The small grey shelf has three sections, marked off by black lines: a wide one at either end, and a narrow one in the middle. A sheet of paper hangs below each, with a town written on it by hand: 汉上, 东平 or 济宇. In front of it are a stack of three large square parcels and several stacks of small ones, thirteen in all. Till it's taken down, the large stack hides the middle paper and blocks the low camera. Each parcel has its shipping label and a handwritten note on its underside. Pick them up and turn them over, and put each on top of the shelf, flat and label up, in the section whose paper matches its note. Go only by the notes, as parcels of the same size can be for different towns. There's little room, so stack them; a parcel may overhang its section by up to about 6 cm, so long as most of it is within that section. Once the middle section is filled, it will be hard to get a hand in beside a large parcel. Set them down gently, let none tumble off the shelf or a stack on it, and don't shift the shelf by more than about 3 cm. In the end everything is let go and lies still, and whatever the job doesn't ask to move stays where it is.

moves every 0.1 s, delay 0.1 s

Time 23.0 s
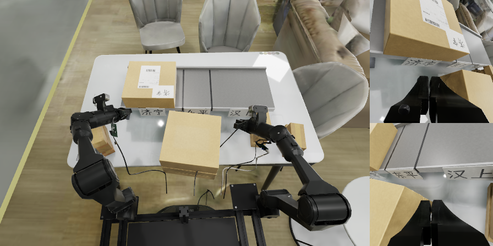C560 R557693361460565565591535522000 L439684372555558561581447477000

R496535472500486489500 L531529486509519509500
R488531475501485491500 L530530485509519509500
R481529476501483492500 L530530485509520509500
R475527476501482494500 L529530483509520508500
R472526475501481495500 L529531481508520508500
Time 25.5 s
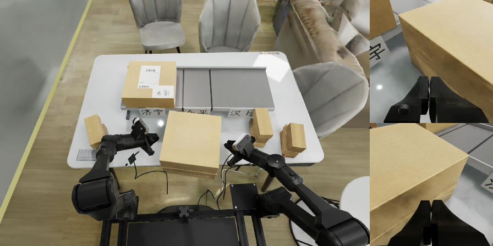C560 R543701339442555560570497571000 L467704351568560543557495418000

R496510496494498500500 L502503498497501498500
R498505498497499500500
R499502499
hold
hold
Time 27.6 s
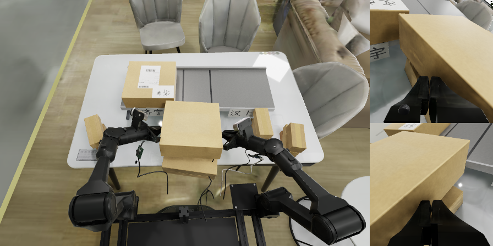C560 R537688347436554555576529559000 L472688354567556548572465440000

R488454502491499517500 L515457490490497486500
R487461500492498515500 L515463490492498488500
R487473496481506521500 L514473491481491481500
R487481494470514528500 L514479493470482474500
R487485492460521535500 L514483494461476468500
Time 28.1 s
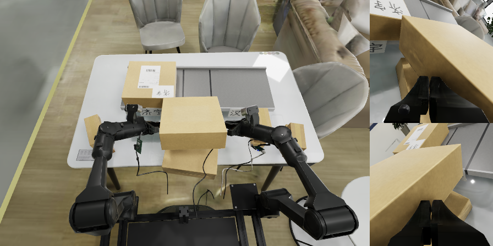C560 R538677351432551553573551545000 L472678353569555547572443461000

R486485492457524537500 L514485494458474466500
R485484492457525538500 L514485494457473465500
R485483492457525538500 L515485494457473465500
R484483492458524538500 L514485494457473465500
R485483492459524538500 L514485494458473466500
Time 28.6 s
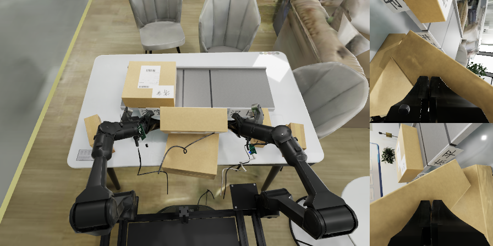C560 R538677351432552552546585476000 L472678353570554547543416534000

R484489493470517529500 L516491495469481475500
R483495495481510520500 L517498497481490484500
R485502496488505513500 L514505499489496491500
R487508495489503512500 L512511500490498494500
R487511494488503512500 L511514501489498494500
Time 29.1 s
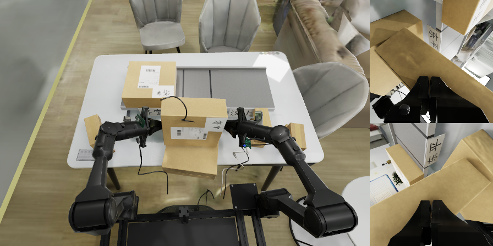C560 R537679351432552552513578439000 L473680353570555545511429569000

R489513494488503511500 L510516502489497495500
R495512493491501508500 L506511499492499495500
R501510491494499505500 L502506498495501496500
R509507491496497503500 L493505498496502497500
R515503492498497502500 L485504499
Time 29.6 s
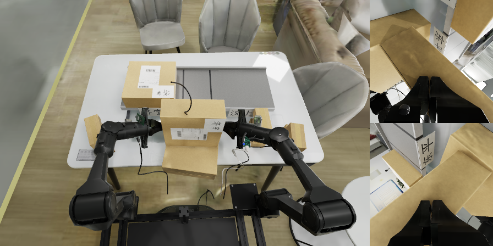C560 R537683351430551550502571430000 L473684353572556541506436577000

R514497497 L484502502
R508496499519488490500 L488500505519510510500
R502496499536477478500 L494500506536523521500
R500496500549468469500 L496500506549533528500
R500496500553466467500 L497500506554536530500
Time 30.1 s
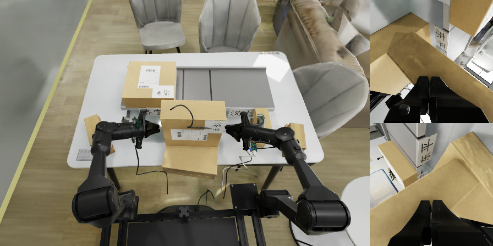C560 R541684349428552546524581446000 L470684351574556538525425561000

R499495500555465466500 L497500506555538531500
R499495500555465466500 L497500506556538531500
R499494501555465466500 L497499507556538531500
R500494501555465466500 L497499507556537531500
R501494506538476478500 L496498513539524522500
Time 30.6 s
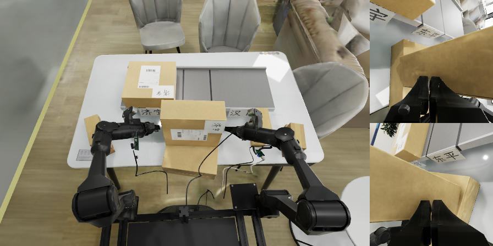C560 R541685349428552546566571523000 L470684351573556538565426483000

R502493511522488489500 L495497517522512512500
R502492514508497498500 L495497520509502505500
R502490514504501502500 L495498519504499502500
R501490513503501503500 L496497517503498502500
R501490512503501503500 L496497517503498501500
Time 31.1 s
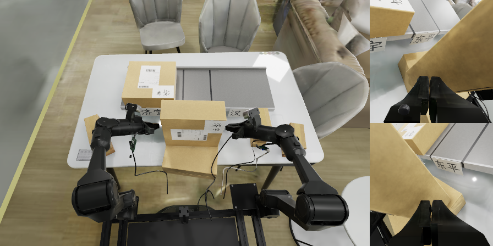C560 R542686352429553546569544557000 L469684355573557538567449447000

R500489512502501503500 L496497516503498501500
R500488512503502504500 L496497516503497501500
R499488509502502504500 L497497513503497501500
R499489506502502504500 L498496510504497501500
R498488504503501504500 L498496509504497501500
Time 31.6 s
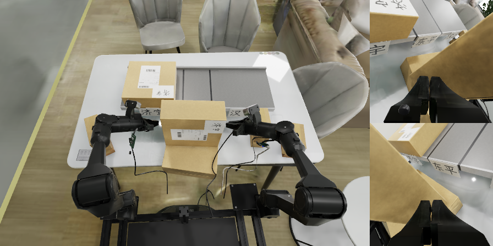C560 R543686355429553546569544557000 L468684358573557537567448447000

R498489503502501504500 L498496508504497501500
R498489503502501504500 L498496508504497501500
R498488503503502504500 L498496508503497501500
R498490502502502503500 L498497507503498501500
R499493501 L499497505502498501500
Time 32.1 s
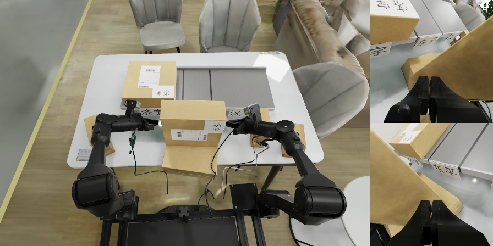C560 R543685356428552546569545557000 L468684359573557539568450446000

R499495500 L499498503
R500496500
R500498500
hold
hold
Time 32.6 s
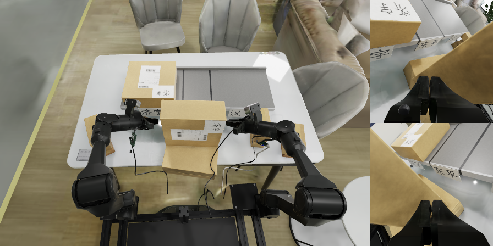C560 R543683356428550547569545557000 L468684360572557540569451446000

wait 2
R492502496501501500500 L505501498504502501500
R483503491501503500500 L509502495507504502500
R474504492 L519502495506503501500
R471505497 L527503495504502501500
R482501501497502505500 L521498496499498495500
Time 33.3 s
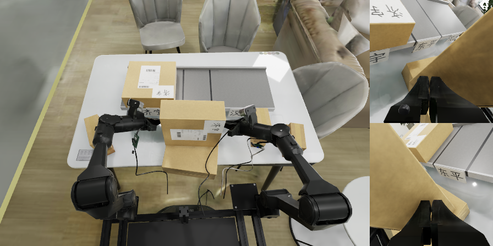C560 R537683355429549551570543556000 L471684360571556543569456443000

R488497499495499509500 L516494494495497490500
R488492494492495515500 L517489488490497482500
R488487493490493519500 L518483486488497478500
R487483494488492521500 L517479488486496476500
R486480496488492521500 L517477490486497475500
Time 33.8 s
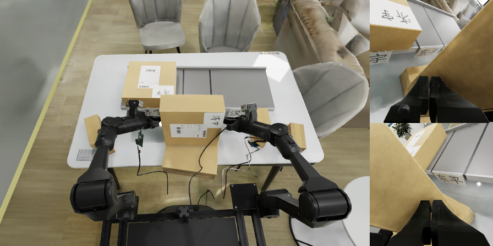C560 R537681359428543554568556547000 L472682363571550550571445456000

R485479501486493519500 L517478492485497475500
R484480503485493518500 L518479495484498476500
R483481506483494517500 L518482497483498476500
R482483506482494516500 L518483499482499476500
R481482506482494516500 L518482501483500476500
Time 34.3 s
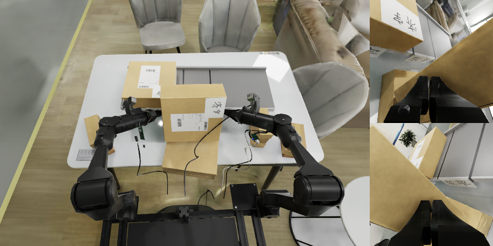C560 R538676365422538551558574534000 L472677366573541554560424477000

R480483504482493515500 L519480502483500476500
R480484503482493514500 L520479502483501476500
R480484502482493514500 L520478501484501477500
R478483502481493513500 L520478501484502477500
R477483502481493513500 L519478502484503478500
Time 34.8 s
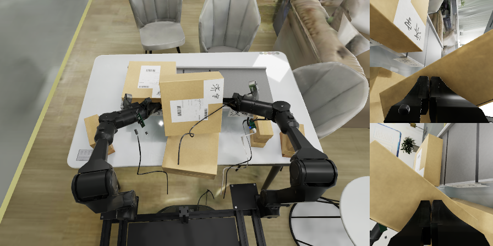C560 R537672376419535548544590508000 L472674373575533558536407508000

R473483501481494513500 L516479504483502479500
R469483500481494513500 L513480505483502480500
R464482499481495513500 L508480507483501482500
R461482499481496512500 L505480509482501483500
R459482499481497512500 L503479509482500483500
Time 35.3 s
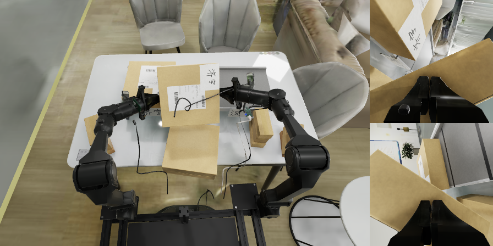C560 R533669386417534545528594480000 L469671382574530561510406534000

R458482499481498512500 L504480508482500484500
R459482500481498511500 L504480508482500484500
R458481499482498511500 L504480508483501484500
R458480499482498511500 L503479509483500483500
R458480498482498511500 L503478508483500483500
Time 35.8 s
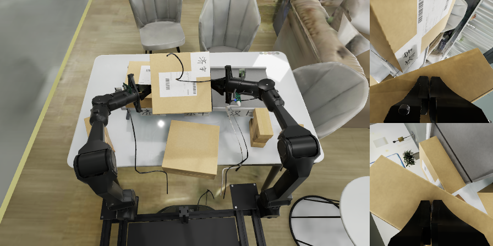C560 R525666394417534544511588454000 L462669392570532564488417555000

R457481499484499510500 L502477508485500484500
R457481500487500508500 L502477507487500487500
R454481502491501507500 L499479507491501491500
R452480503495501506500 L496480508494502495500
R450479504499502505500 L494481509498502499500
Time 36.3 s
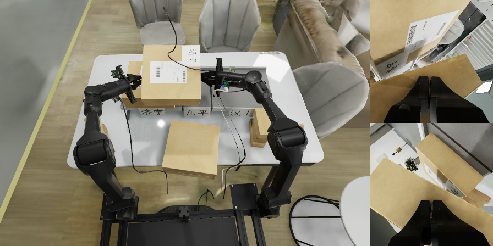C560 R515665403417534544495574433000 L451667402564535568466434566000

R450477505501502504500 L492482509499502501500
R451475505503503504500 L491482510500502503500
R451473505504504505500 L491482511501502503500
R453470505505505505500 L492481510501502504500
R455467506506505505500 L493481510501502504500
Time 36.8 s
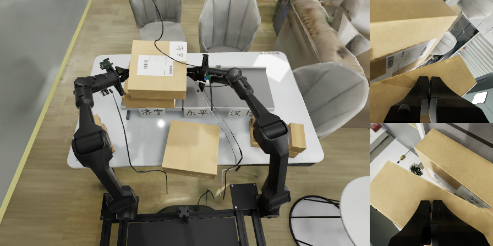C560 R499668414420534550484568428000 L435667413556541573461435566000

R459464505507505506500 L496480509501502504500
R462461504508505506500 L498480508501502504500
R469463500507505506500 L502484505500503503500
R475464498507504506500 L504488503500503503500
R484469495506503506500 L508497500499504502500
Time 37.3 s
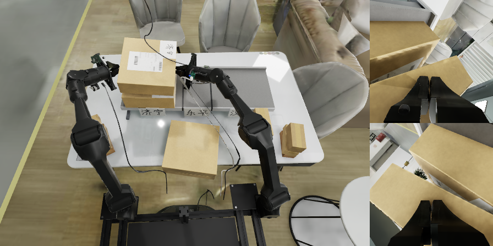C560 R488674421424536554477563426000 L423669421549546574461435566000

R491471494507503507500 L510501498499505502500
R495468493508503506500 L512498496500505502500
R498466493508503506500 L511494495501505502500
R500468493508502504500 L511490495502504502500
R502471493508501502500 L510488495503504502500
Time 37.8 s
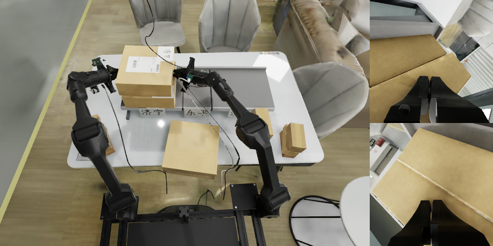C560 R486679422423535554472558423000 L421678423549551571462440570000

R503472494508501501500 L509486495503504502500
R505472495508501501500 L509485494503503502500
R506470495508502501500 L508488495502503502500
R507470496508502501500 L506490495502503502500
R507469497508502501500 L505492495502503502500
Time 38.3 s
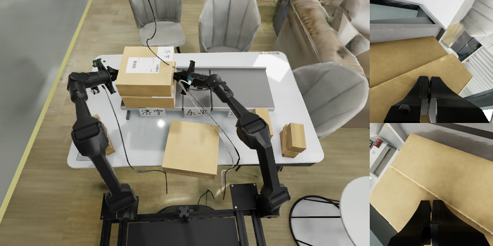C560 R486683421422535552471555421000 L421680423550552569463440571000

R507469498508502500500 L504490495502502503500
R507469498508502499500 L504486495503502503500
R507468497509502499500 L504483495503501502500
R507469498509502499500 L504483495504501503500
R507468498509502499500 L504482495504501503500
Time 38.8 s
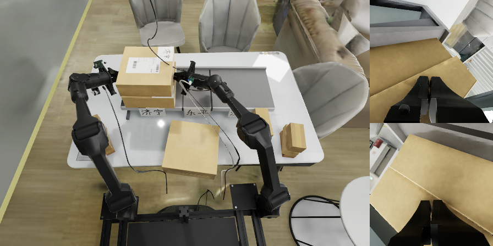C560 R486683421422534552471554421000 L421682423552552568464441573000

R506468498509502499500 L504482495504501503500
R506469499508502499500 L504483496503500502500
R505474500507502500500 L503486497503500502500
R504484501505502500500 L502492498
R502493502
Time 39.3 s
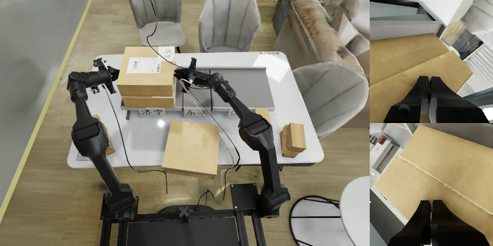C560 R487676420423531555471559425000 L422678422551551569466439571000

hold
R499502500
R499502500
R500502500
hold
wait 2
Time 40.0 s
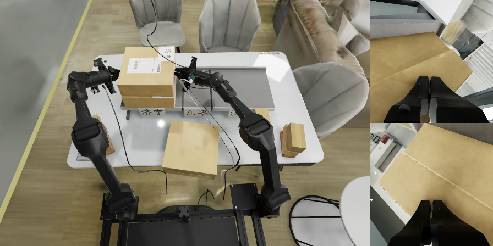C560 R488675420423531556470560426000 L422678421551551569466438571000

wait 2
R508501500 L491501500
R517501500499499500500 L483501500
R522503490504496493500 L477502491503503507500
R527502483509493487500 L473503481506506514500
R526504472512489482500 L473505473509508520500
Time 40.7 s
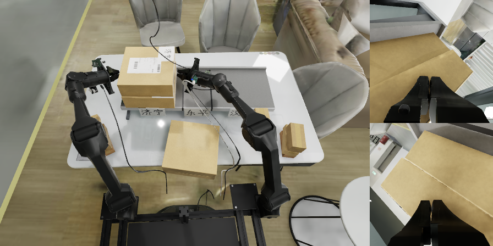C560 R492677419424533556473562427000 L420678420552552568470437571000

R524506467513487481500 L475504469510509522500
R523509463513486481500 L478503468511510522500
R524513462513485481500 L479504467511510522500
R516511473508489487500 L484504478507507515500
R515512472507489488500 L486505478506506514500
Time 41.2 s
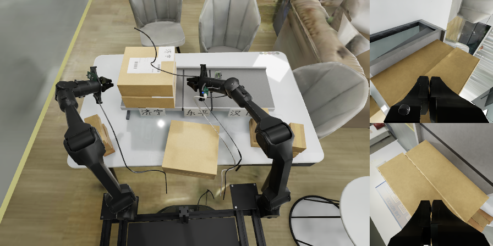C560 R503677406425541552501579439000 L413679408547556568500423563000

R516515468507488488500 L487507476506507515500
R513515472505488489500 L488507479505506513500
R513517470505487489500 L489508479506507514500
R514519466506486488500 L491510477506508515500
R513520468505488489500 L492510480505507513500
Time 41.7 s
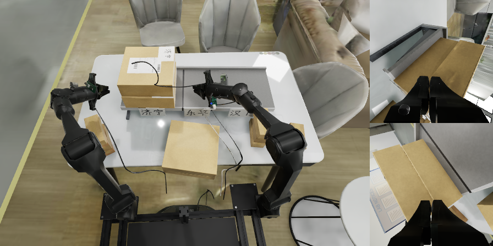C560 R510679396426546549520585450000 L410680398544558568521419555000

R515522468506487488500 L498511481505509513500
R517525466506487488500 L503512481505510513500
R515524470504488489500 L503512484504509511500
R516526470505489489500 L508513486504511510500
R518528469506489488500 L514514487504512510500
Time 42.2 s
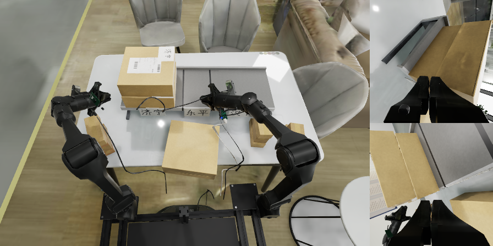C560 R517683384428551546539586466000 L413681390544560567543421543000

R516528473505490489500 L513514489503511508500
R519530475505491488500 L517514489504512508500
R521532474506492487500 L522515488505514508500
R519531477504493488500 L520514490504512507500
R520533477504492488500 L522514490504513507500
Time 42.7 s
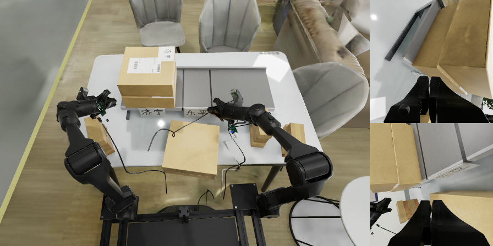C560 R526688373432556546556581485000 L421684384547561563560425528000

R521535475504492487500 L523514489505514507500
R519535476503492487500 L521515489504513506500
R519536474503492487500 L521515488504513505500
R519538472503491486500 L522516487504513505500
R518538473502492487500 L520515488504513505500
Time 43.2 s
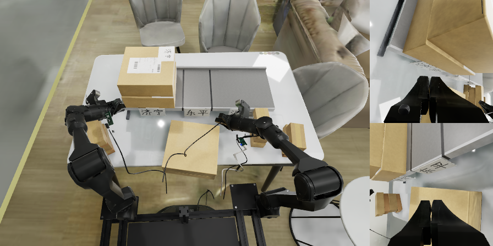C560 R535695363438561550570571501000 L431686378552562558572431509000

R518539471501491487500 L521517488505513505500
R518539470501491487500 L521519488505514505500
R517539470500491487500 L521520488504513504500
R516541468499490486500 L522523489504514504500
R515542467499488485500 L523526489505515505500
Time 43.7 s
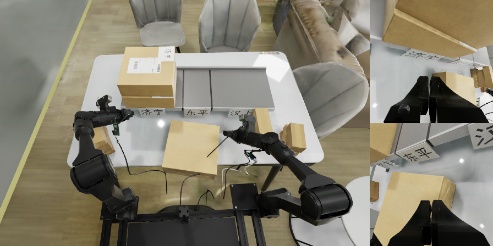C560 R543703354445565553581557515000 L439690373556562554578439490000

R512539470498489487500 L520525492504514504500
R509538472498487487500 L522530492504515505500
R506538474498485487500 L524535491504516506500
R502533479497488490500 L520531493502513504500
R497531483497486491500 L520533491502514504500
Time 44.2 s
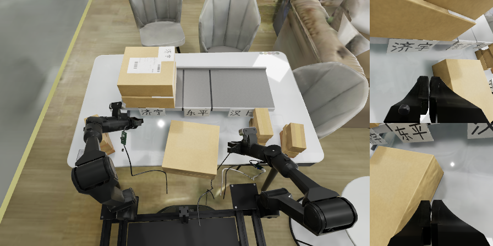C560 R550712344451570553587536534000 L449698368560564548580451465000

R493529486497484490500 L522537489502515505500
R491527487496485492500 L519536489500514504500
R489528488495484492500 L520538486500515504500
R487530489495482491500 L521540482500516505500
R487529489494484492500 L519535483500514504500
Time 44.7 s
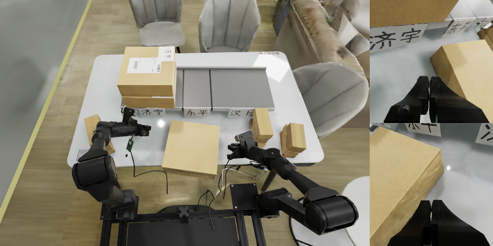C560 R549715343452571552584520550000 L457707364562566543576464446000

R486528489494483492500 L518535481499515504500
R486527489494484493500 L517534480499515504500
R486527489494484493500 L517534479498515504500
R488523490494487495500 L513527483497511502500
R489521491493489496500 L511524484496509501500
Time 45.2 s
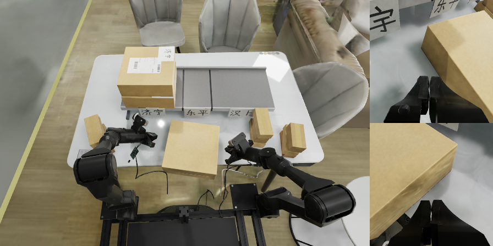C560 R547719342453574548576507565000 L463716358562570536568476431000

R489521490493489497500 L510523484495509500500
R489521490492490497500 L510523482495509500500
R489521489492490498500 L509522483495508500500
R490520489492491498500 L508520484494507500500
R490520489492491498500 L508519485494507499500
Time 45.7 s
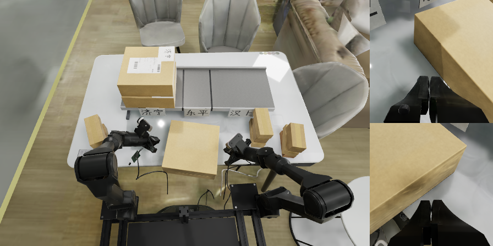C560 R546720342453575547571501571000 L465720355561572533563481425000

R490520489492492498500 L508519485494507499500
R489520489491492499500 L508519484494507499500
R490520490491493499500 L508518485493506499500
R490519490491494500500 L506515487493505498500
R491518489491495500500 L505514488493504497500
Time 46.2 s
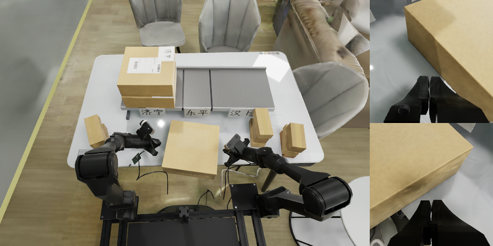C560 R545721342453576546567496574000 L467723353561573531559485421000

R491517489490495501500 L505513489493503497500
R492517489490495501500 L505512489492503497500
R492517489490495501500 L505512489492503497500
R491514489491495501500 L505512489492503497500
R493510491493497502500 L504509490494503497500
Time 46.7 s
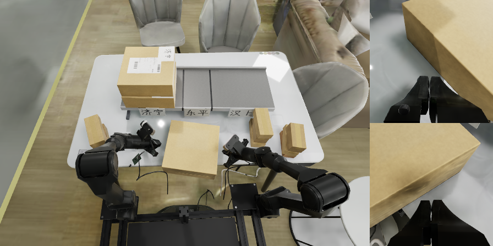C560 R544724341453577542565498576000 L467724352561573530559483421000

R496506494496498501500 L504505492496503498500
R498503497 L503502494497502498500
R499502499 L501501497
hold
hold
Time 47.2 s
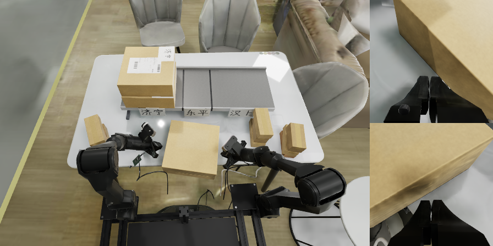C560 R543726339451579537563502578000 L468726350563573525556478420000

hold
hold
R493499499 L507499499
R486498499500500501500 L514498498501501500500
R478498502 L523498497
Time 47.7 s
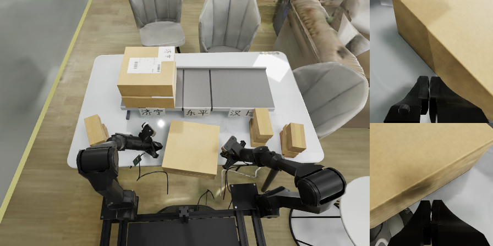C560 R541726338450579536562503579000 L469726349564573524555477420000

R475499506 L528498498
R483495507500504502500 L519493500501496500500
R486488506499504505500 L516489497498497496500
R488474506498505511500 L516476493494496490500
R488463508497507516500 L515465494493494486500
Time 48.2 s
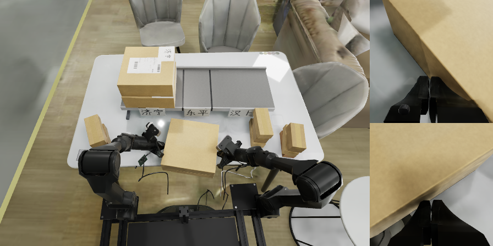C560 R538726340454580538567503574000 L472726351560575528561480424000

R488452510497507520500 L515455494492493483500
R487446509496507522500 L514450496492493482500
R487445508495506523500 L515448495492493481500
R488445507494506523500 L516447495491494481500
R488445506493505523500 L516447494490495480500
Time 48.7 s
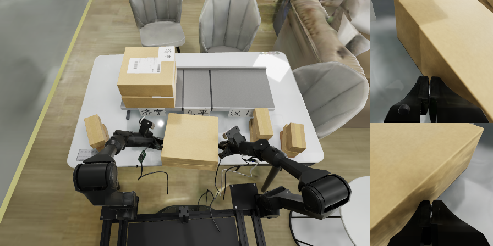C560 R538713345444571542575523562000 L472713352566568532569462439000

R488445505493505522500 L516447494490495480500
R488452503493503520500 L516453494492496483500
R488459500494501517500 L516459495494498485500
R488471497482511521500 L516470495482489482500
R488479495469523527500 L515478495469480478500
